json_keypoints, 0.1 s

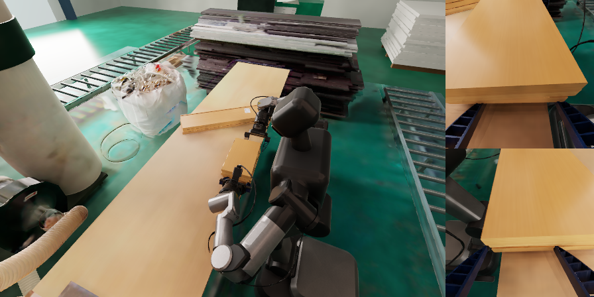R 246 -314 16, -3 83 -56, 100 4 0, 102. L 256 -28 13, 4 -86 -51, -100 -5 0, 102. Camera 67 671 922, 27 -68 -68, -93 -37 0
{"right": {"points": [249.7, -412.9, 83.6, 185.3, -315.7, 16.3, 307.4, -311.3, 16.6]}, "left": {"points": [251.7, 75.0, 73.9, 195.5, -31.3, 13.3, 317.5, -25.6, 13.2]}}

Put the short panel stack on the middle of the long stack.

{"right": {"points": [246.7, -417.5, 84.3, 181.0, -321.2, 17.0, 303.1, -315.6, 16.7]}, "left": {"points": [245.2, 65.3, 75.4, 188.0, -41.0, 15.9, 310.1, -36.6, 15.9]}}
